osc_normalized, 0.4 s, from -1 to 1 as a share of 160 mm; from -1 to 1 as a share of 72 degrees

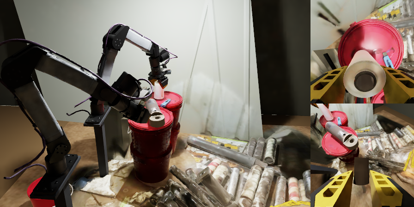R 263 0 129, 43 62 -66, 82 -58 -1, 30. L 296 534 81, 17 20 -96, 76 -64 0, 61. Camera 385 -867 562, -7 92 -39, 100 8 0

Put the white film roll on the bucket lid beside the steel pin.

[0.000, 0.000, 0.000, 0.000, 0.000, 0.000, 0.42, -0.249, -0.309, 0.265, -0.002, 0.000, 0.003, -0.17]
